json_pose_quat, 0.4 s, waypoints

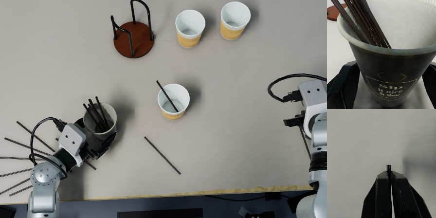R 348 -324 46, 41 9 -91, 23 -97 0, 3. L 328 124 41, 74 -63 -26, -65 -76 1, 61. Camera 65 -18 939, 32 0 -95, 1 -100 0
{"right": {"position": [0.348, -0.324, 0.046], "rotation": [0.022, -0.970, -0.111, -0.216], "gripper": 0.003}, "left": {"position": [0.328, 0.124, 0.041], "rotation": [0.214, 0.746, -0.270, 0.571], "gripper": 0.061}}

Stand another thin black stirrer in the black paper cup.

{"right": {"position": [0.384, -0.276, 0.085], "rotation": [0.073, -0.945, -0.140, -0.287], "gripper": 0.000}, "left": {"rotation": [0.215, 0.746, -0.267, 0.571], "gripper": 0.058}}
